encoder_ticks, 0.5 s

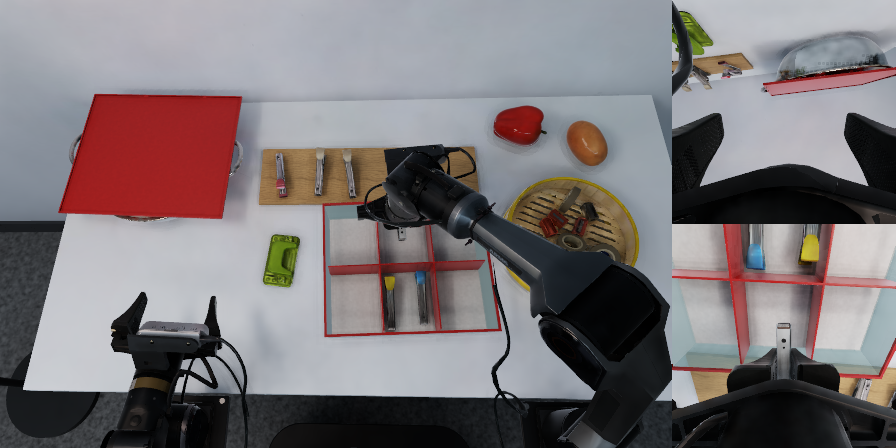R joints 41 111 -85 -9 59 39, 334 -47 99, 20 0 -98, -9 100 -1, 12. L joints -1 -1 1 3 25 2, 173 299 145, 93 3 -37, 2 99 12, 100. Camera 10 15 854, 38 6 -92, 2 -100 -5
2513,3312,1085,1951,2722,2496,12,2031,2037,2056,2087,2337,2068,100

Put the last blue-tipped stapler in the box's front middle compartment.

2672,3112,1390,1896,2638,2719,0,2031,2037,2056,2087,2337,2068,100
